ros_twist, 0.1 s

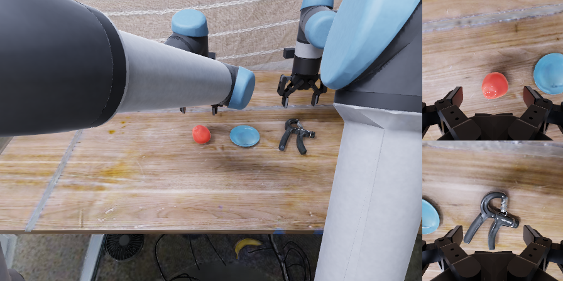R 660 -235 107, -21 -2 -98, 9 -100 0, 85. L 620 80 120, 17 -2 -99, -12 -99 0, 85. Camera 14 40 632, 69 1 -73, 0 -100 -1

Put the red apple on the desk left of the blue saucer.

finished: true
